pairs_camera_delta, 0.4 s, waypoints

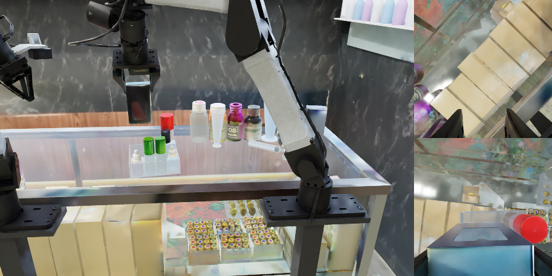R -172 -127 822, -8 68 73, 98 -7 18, 61. L -429 -104 779, 24 75 61, 74 27 -62, 33. Camera 409, 0 -92 -39

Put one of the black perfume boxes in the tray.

R: position x=+3 y=+6 z=+4 rotation rx=-0.3 ry=-0.3 rz=+0.0 grip=-3 | L: position x=+0 y=+0 z=+0 rotation rx=+0.3 ry=+0.2 rz=+0.1 grip=-1
